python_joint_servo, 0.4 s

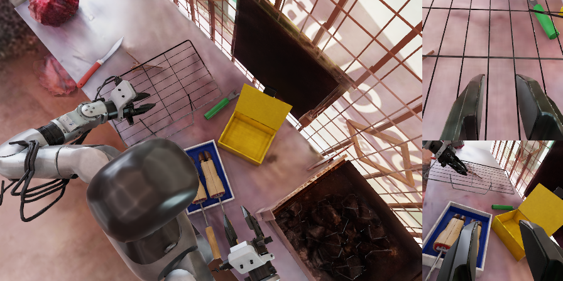R joints 57 -77 -34 -39 47 -39 45, 134 -102 207, 27 94 -20, 93 -20 30, 36. L joints 60 49 29 -31 -54 -5 -17, 157 282 67, 86 -15 -49, -17 -99 1, 27. Camera 89 -77 867, 16 20 -97, 78 -63 0
right.servo_j([0.987, -1.349, -0.599, -0.684, 0.828, -0.686, 0.786])
right.gripper.move(0.036)
left.servo_j([1.053, 0.859, 0.513, -0.533, -0.938, -0.086, -0.295])
left.gripper.move(0.027)

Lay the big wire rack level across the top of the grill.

right.servo_j([0.980, -1.410, -0.890, -0.715, 1.047, -0.513, 0.746])
left.servo_j([1.056, 0.907, 0.633, -0.375, -0.978, -0.179, -0.584])
left.gripper.move(0.000)
